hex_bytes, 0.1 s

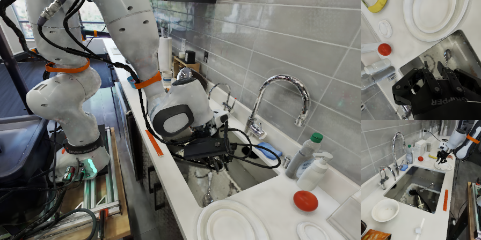R 171 489 423, 45 89 -11, -86 46 20, 32. Camera 787, 3 57 82, 100 -5 0

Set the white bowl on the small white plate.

7738167F38107D27B3A5B
